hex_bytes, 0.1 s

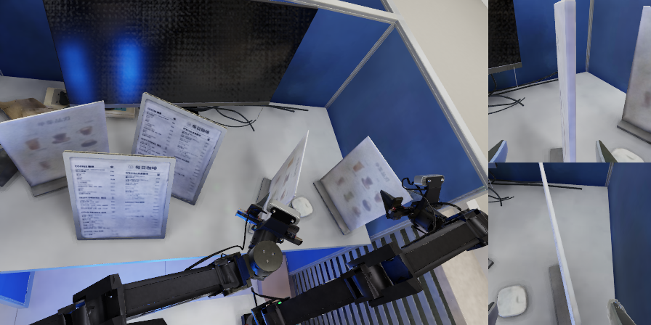R 616 597 350, -20 52 83, 97 -1 25, 74. L 295 659 306, 38 2 93, 93 -3 -38, 58. Camera 878, 25 82 51, 96 -30 0

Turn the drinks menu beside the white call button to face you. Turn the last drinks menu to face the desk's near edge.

8038017F8800800800A017B27FF84E8057FE80A5FB
